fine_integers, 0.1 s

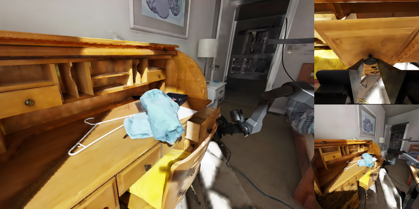R 511 -265 63, 87 -13 -47, -16 -99 -1, 29. Camera 355 553 534, 54 -77 -35, -82 -57 -1
51071,-26528,6315,26268,-2108,15687,2883

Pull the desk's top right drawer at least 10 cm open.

50498,-26483,6608,26271,-1987,15793,2069
